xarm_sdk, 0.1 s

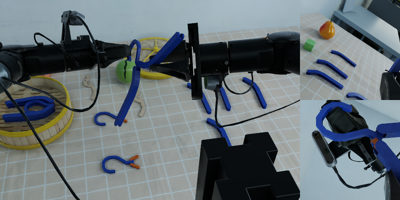R 330 -7 292, 23 96 -17, -89 13 -43, 12. L 430 47 258, 25 -95 -16, -83 -30 47, 6. Camera -111 76 647, 70 -11 -71, -16 -99 0
right.set_servo_cartesian([329.8, -7.1, 291.9, -111.9, 62.2, -33.0])
right.set_gripper_position(104)
left.set_servo_cartesian([429.9, 46.9, 257.8, 109.0, -60.3, -1.7])
left.set_gripper_position(55)

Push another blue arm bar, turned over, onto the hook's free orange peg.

right.set_servo_cartesian([346.5, -12.8, 278.5, -114.9, 61.0, -40.3])
right.set_gripper_position(0)
left.set_servo_cartesian([414.0, 32.8, 268.0, 106.2, -60.7, -2.6])
left.set_gripper_position(0)
